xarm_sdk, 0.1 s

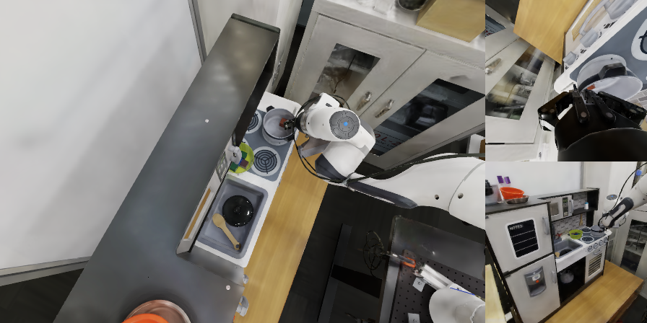R 711 -428 45, 29 -40 -87, 80 60 -1, 15. Camera 744 28 841, 11 -28 -95, -93 -36 0
arm.set_servo_cartesian([711.5, -428.1, 45.4, -179.6, 29.8, 126.7])
arm.set_gripper_position(147)

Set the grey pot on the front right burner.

arm.set_servo_cartesian([711.3, -427.9, 50.7, -180.1, 30.0, 126.5])
arm.set_gripper_position(250)
